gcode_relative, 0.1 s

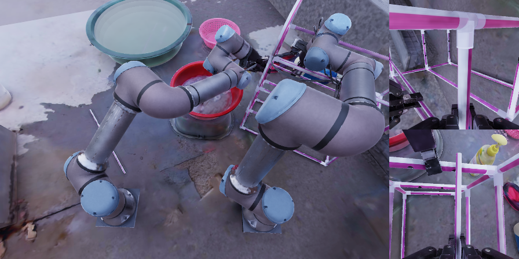R 606 -480 394, 22 0 -98, 86 -47 19, 8. L 631 -355 372, -5 -79 -61, 30 57 -76, 16. Camera -123 -11 1128, 48 0 -88, 3 -100 2

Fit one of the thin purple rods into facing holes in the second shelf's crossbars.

T1 G91 G1 X-0.6 Y-0.4 Z-0.1 A0.0 B0.0 C0.0 S0.2
T2 G91 G1 X0.0 Y0.0 Z0.0 A0.0 B0.0 C0.0 S0.3
